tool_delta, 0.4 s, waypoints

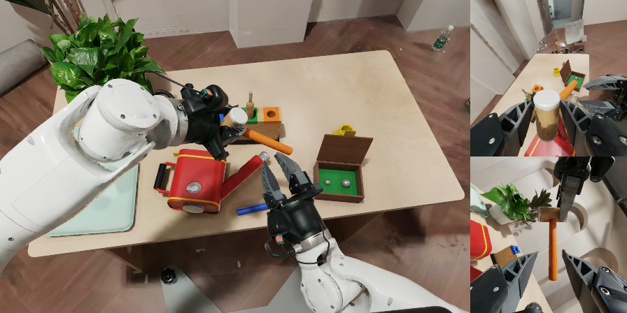R 84 568 296, -40 -14 91, 49 -86 8, 43. L 0 494 353, 63 62 46, 44 19 -88, 38. Camera 817, 0 88 48, 100 0 0

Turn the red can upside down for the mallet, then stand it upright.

R475441502546490487501 L435454409509512488462
